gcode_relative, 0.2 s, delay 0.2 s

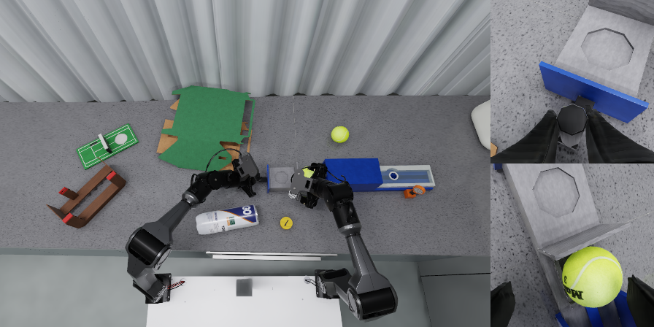R 310 -227 120, 45 11 -89, 87 -30 40, 84. L 357 -59 64, 31 -67 -67, -91 -41 0, 20. Camera -1 -4 1056, 38 -1 -92, -3 -100 0

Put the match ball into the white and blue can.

T1 G91 G1 X3.4 Y-3.2 Z0.4 A-0.7 B0.5 C1.4 S89.5
T2 G91 G1 X0.0 Y0.0 Z0.0 A0.0 B0.0 C0.0 S0.0
